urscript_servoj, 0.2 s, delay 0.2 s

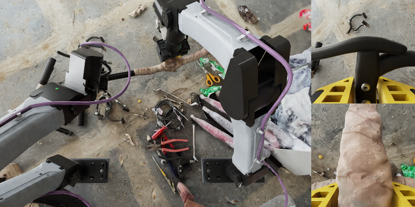R joints 27 133 113 -65 2 9, 421 -59 251, 10 2 -100, 31 -95 1, 46. L joints -24 77 40 -14 -29 -7, 334 213 307, 69 22 -68, 2 -96 -29, 21. Camera 84 0 799, 26 0 -97, 0 -100 0
servoj([0.4718, 2.3192, 1.9739, -1.1355, 0.0278, 0.1544]) # right
rq_move(130) # right
servoj([-0.4102, 1.3443, 0.6945, -0.2401, -0.4985, -0.1226]) # left
rq_move(198) # left

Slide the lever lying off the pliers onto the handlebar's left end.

servoj([0.4749, 2.3192, 1.9739, -1.1289, 0.0268, 0.1616]) # right
rq_move(255) # right
servoj([-0.4090, 1.4046, 0.7219, -0.2230, -0.5713, -0.1217]) # left
rq_move(255) # left
